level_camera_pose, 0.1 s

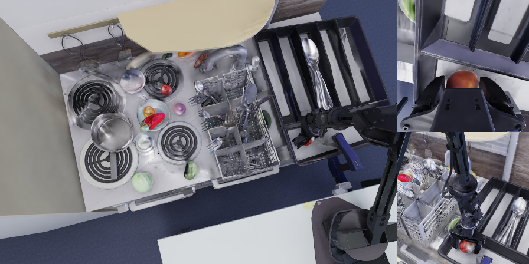R 293 967 181, 2 100 -9, 87 3 49, 51. Camera 995, 0 98 20, 100 0 0
R573742295502600491587503549051

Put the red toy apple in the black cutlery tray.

R573740296502600491587503549051
